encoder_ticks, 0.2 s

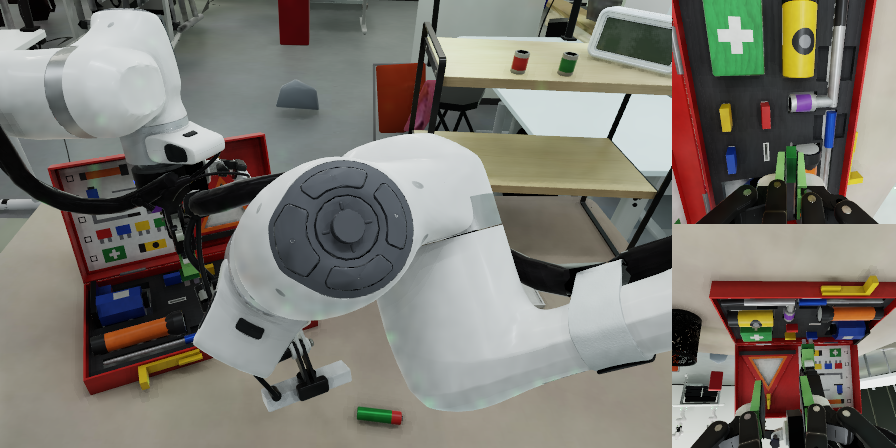R joints 68 -7 -3 -133 -61 148 -93, 311 106 190, 61 28 -74, -46 89 -4, 36. L joints -23 -2 4 -128 -10 117 56, 434 222 100, -21 -11 -97, -90 -37 23, 8. Camera -83 26 582, 79 -4 -61, -2 -100 3
2817,1971,2009,532,1355,3728,985,36,1787,2030,2090,589,1932,3383,2690,8

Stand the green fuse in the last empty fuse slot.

2817,1971,2009,532,1354,3729,985,36,1787,2009,2087,547,1968,3439,2676,0
